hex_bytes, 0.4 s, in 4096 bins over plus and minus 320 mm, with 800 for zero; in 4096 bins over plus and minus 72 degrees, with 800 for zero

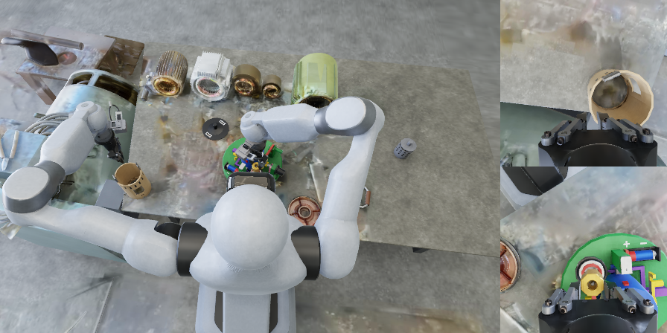R 39 1121 588, 3 100 3, -81 1 58, 34. L -514 1109 607, 0 100 0, 21 0 -98, 16. Camera 1291, 1 89 46, 100 -1 0

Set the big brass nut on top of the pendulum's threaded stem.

8038048137FD800CBCFFF800800800800800800D1F
